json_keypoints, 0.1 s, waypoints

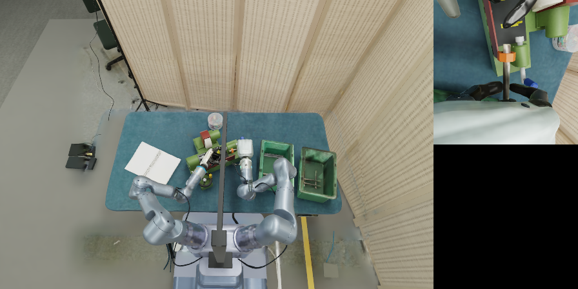R 471 -97 223, 32 10 -94, 91 25 34, 9, tips 1 107 99, -20 120 129, -26 79 87, -42 75 79, -59 69 78. L 419 -13 233, 13 -99 -5, 99 13 2, 46, tips 4 86 124, 21 127 146, 30 69 105, 44 68 91, 58 62 77. Camera -152 -7 1407, 48 3 -88, 3 -100 -2
{"right": {"points": [432.1, -108.8, 336.0, 457.6, -100.9, 218.1, 483.8, -93.7, 227.8], "thumb": [1.1, 106.8, 98.9], "index": [-19.8, 120.0, 129.5], "middle": [-26.0, 78.6, 86.8], "ring": [-41.6, 74.5, 78.7], "little": [-58.9, 69.0, 77.6]}, "left": {"points": [403.4, 106.2, 238.3, 451.7, -8.4, 233.5, 386.3, -16.9, 232.1], "thumb": [3.7, 85.9, 124.0], "index": [21.3, 126.8, 145.7], "middle": [29.7, 68.6, 105.3], "ring": [44.0, 68.0, 90.9], "little": [58.1, 62.1, 76.6]}}

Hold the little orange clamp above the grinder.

{"right": {"points": [422.0, -141.7, 340.7, 452.7, -134.6, 224.5, 471.0, -130.5, 231.3], "thumb": [1.1, 106.8, 99.0]}, "left": {"points": [409.1, 71.3, 241.1, 461.6, -42.6, 238.1, 388.8, -52.4, 236.8], "thumb": [3.6, 86.4, 123.5], "index": [21.3, 125.5, 145.5], "middle": [29.7, 68.6, 105.2], "little": [58.1, 62.1, 76.5]}}
